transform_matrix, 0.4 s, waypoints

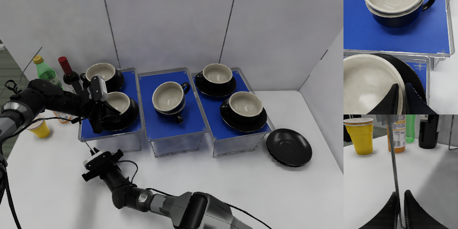R 369 285 38, 74 65 -17, 66 -76 0, 6. L 410 181 200, 27 -65 -71, -95 -29 -9, 7. Camera 1 8 732, 61 0 -79, 0 -100 0
right matrix: 0.131 0.655 0.744 0.369 0.113 -0.756 0.645 0.285 0.985 -0.001 -0.173 0.038; gripper: 0.006
left matrix: 0.144 -0.953 0.267 0.410 -0.701 -0.289 -0.652 0.181 0.699 -0.093 -0.709 0.200; gripper: 0.007

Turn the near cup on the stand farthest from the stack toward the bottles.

right matrix: 0.132 0.654 0.745 0.369 0.112 -0.756 0.644 0.285 0.985 -0.001 -0.173 0.038; gripper: 0.000
left matrix: 0.150 -0.955 0.256 0.409 -0.694 -0.286 -0.661 0.180 0.704 -0.079 -0.706 0.199; gripper: 0.022
